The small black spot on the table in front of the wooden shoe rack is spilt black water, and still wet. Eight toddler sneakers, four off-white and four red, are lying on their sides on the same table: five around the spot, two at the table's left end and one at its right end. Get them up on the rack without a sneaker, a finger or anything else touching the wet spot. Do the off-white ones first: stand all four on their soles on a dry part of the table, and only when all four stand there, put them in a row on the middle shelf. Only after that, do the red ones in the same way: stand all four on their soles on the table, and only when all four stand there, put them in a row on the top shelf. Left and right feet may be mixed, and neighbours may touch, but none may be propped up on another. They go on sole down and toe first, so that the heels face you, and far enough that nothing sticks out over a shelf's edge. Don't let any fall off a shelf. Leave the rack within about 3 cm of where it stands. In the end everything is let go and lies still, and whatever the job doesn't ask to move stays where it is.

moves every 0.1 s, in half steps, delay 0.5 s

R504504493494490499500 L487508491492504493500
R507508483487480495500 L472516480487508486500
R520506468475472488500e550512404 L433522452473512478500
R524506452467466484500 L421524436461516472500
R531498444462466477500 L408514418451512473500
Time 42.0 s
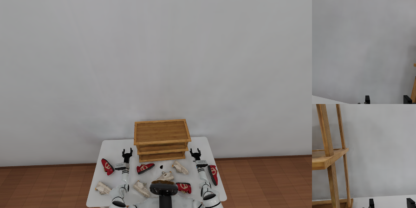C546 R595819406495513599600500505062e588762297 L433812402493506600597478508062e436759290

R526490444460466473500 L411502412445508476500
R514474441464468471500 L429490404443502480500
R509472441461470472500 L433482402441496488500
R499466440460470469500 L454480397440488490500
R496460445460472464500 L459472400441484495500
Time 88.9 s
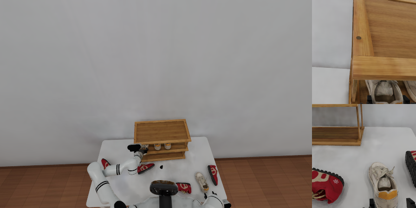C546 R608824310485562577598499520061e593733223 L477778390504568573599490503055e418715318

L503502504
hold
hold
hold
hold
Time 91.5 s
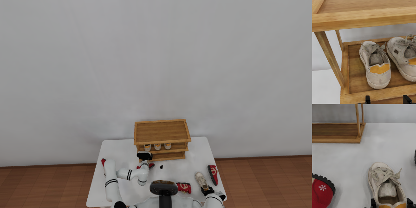C546 R605833327481561577597500524056e599743233 L482787373505571571599505488061e426720321

L442540484486544508500
L456534489491538504500
L467526498495530502500e502474496
L476524498497528501500e506488506
L475532491495520502500
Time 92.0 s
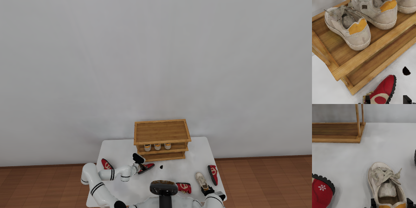C546 R605833327481562577597500524056e599743233 L471800358525586544578509438061e407703311

L483532502497518501500
L495536502496514498500
L498538495493502496500e483558486
L503536490494500499500e486556488
L499528486
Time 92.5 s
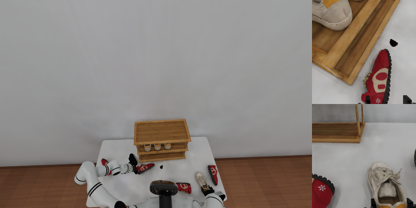C546 R605833327481562576597500524056e599743233 L461810355532590529552509415061e406696309

L500512488
hold
hold
hold
hold
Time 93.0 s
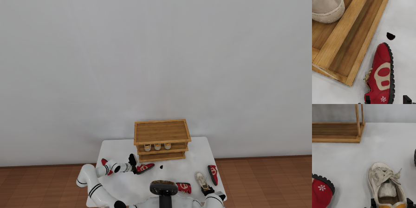C546 R605833327481562576597500524056e600742233 L461817356535590525545507411061e405703308

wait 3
R499486502
R497474501
R484446512504496502490
R469428519507494504490
R449410534512492507490
R434404541513492509490
R425396550515490510490e534454496
R424396552515490510490e543456505
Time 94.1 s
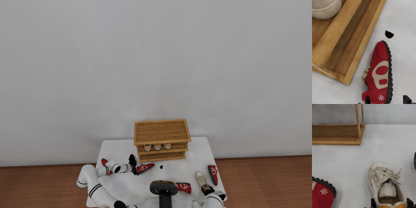C546 R604828327480561577597502524056e601739231 L461817356535590525545507411061e405704308

R427400558510492510490
R424402563511492509490
R422408576512492507490
R422418583511494509490
R426428601508496507490
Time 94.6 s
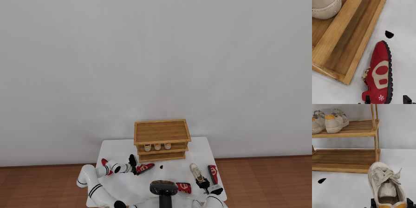C546 R587803338470550581595507531056e607730230 L461817356535590525545507411061e405704308

R429440612504498505490
R438450626503502495490
R440460629498508492490e513546701
R444472631492516486490e464558711
R436488625483522489490
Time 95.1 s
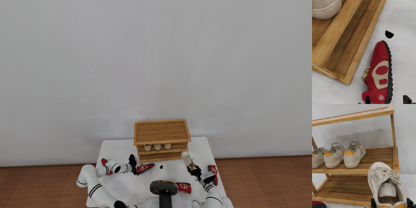C546 R568783358463542583593514534056e619729247 L461817356535590525545507411061e405704308

R437500609484520484490
R441504595485518485490e380518651
R455512562490510490490e410516585
R467518532493506496490
R486518513
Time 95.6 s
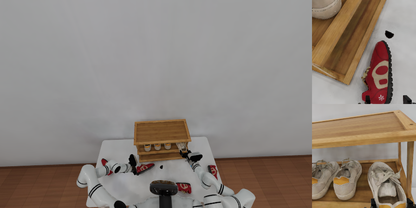C546 R558780388480553582598508519056e621737291 L461817356535590525545507411061e405704308

R493512505
R496504503
hold
hold
hold
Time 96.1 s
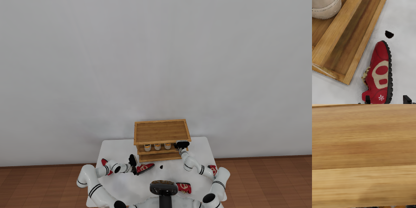C546 R550784402494562578600500508056e604740317 L461817356535590525545507411061e405704308

hold
R499498502500500500514
hold
R499498493
R501500485
R505500466
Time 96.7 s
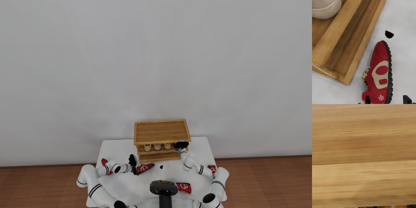C546 R550785402493562578600500508056e603741317 L461817356535590525545507411061e405704308

R506502451
R513506443496500498500
R521508441492500498500
R534514446488500498500
R543518451486500497500e527502467
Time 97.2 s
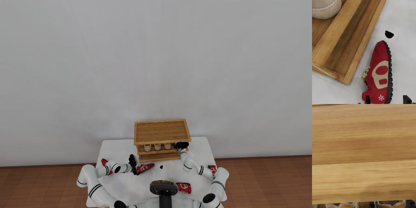C546 R549783399493561579600501508061e604741316 L461817356535590525545507411061e405704308

R557522449482502495500e533498465
R562532441478502495500
R584538434470502493500
R600542430465502490500
R618544430461504488500e556454453
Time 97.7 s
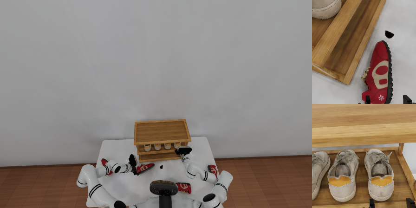C546 R555785386494566574600499509061e610741310 L461817356535590525545507411061e405704308

R624546432458504489500e547456453
R629548432457506490500
R628544433457506490500
R630538437458506493500
R630536437458504493500
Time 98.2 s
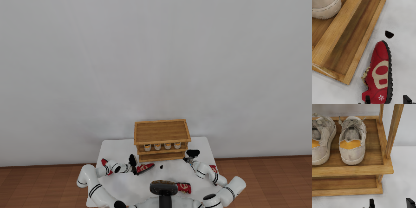C546 R575795370498585553599496510061e621733301 L461817356535590525545507411061e405704308

R629534436460506494500
R623534435461506497500e502492505
R597538448470504497500e494508511
R569546458478506499500
R532544474486502501500
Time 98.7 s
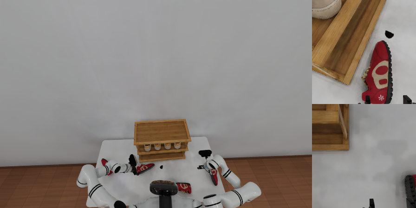C546 R607806353505598517599492512061e629723294 L461817356535590525545507411061e405704308

R511536488495502502500
R496520498
R497508496
hold
hold
